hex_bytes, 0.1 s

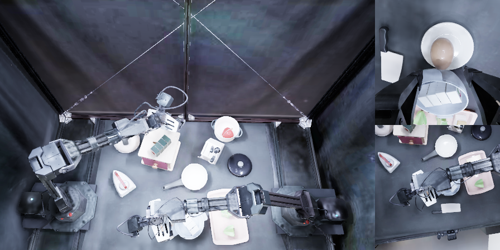R -68 1163 142, 8 99 -11, -25 13 96, 57. L -29 1058 563, 54 66 53, -81 24 53, 66. Camera 1242, 2 89 45, 100 -2 0

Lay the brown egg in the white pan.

80280684F80080080025D800800800800800800000
